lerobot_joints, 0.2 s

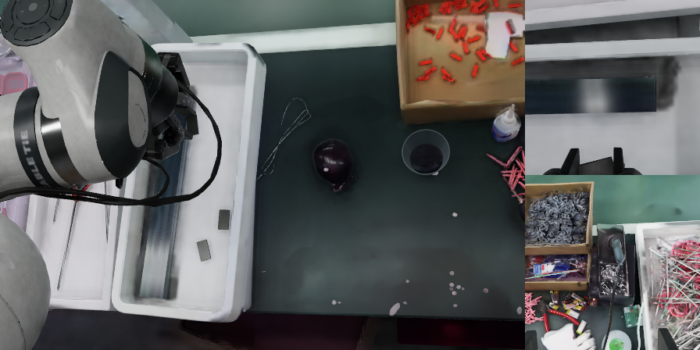R joints -2 -64 -10 -162 -6 128 -5, 353 -369 404, 49 0 -87, -3 -100 -2, 89. L joints 1 4 7 -134 -1 138 -76, 505 379 172, 1 1 -100, 99 -10 1, 29. Camera 261 51 985, 20 25 -95, 4 -97 -25
{"right_j1.pos": -1.9, "right_j2.pos": -63.6, "right_j3.pos": -10.3, "right_j4.pos": -162.2, "right_j5.pos": -6.0, "right_j6.pos": 127.9, "right_j7.pos": -5.3, "right_grip.pos": 100, "left_j1.pos": 1.1, "left_j2.pos": 3.7, "left_j3.pos": 7.2, "left_j4.pos": -134.2, "left_j5.pos": -0.5, "left_j6.pos": 138.2, "left_j7.pos": -76.1, "left_grip.pos": 33}

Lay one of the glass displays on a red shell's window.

{"right_j1.pos": -1.9, "right_j2.pos": -63.6, "right_j3.pos": -10.3, "right_j4.pos": -162.2, "right_j5.pos": -6.0, "right_j6.pos": 127.9, "right_j7.pos": -5.3, "right_grip.pos": 100, "left_j1.pos": 5.8, "left_j2.pos": 6.3, "left_j3.pos": 9.5, "left_j4.pos": -128.4, "left_j5.pos": -1.7, "left_j6.pos": 134.3, "left_j7.pos": -53.4, "left_grip.pos": 5}
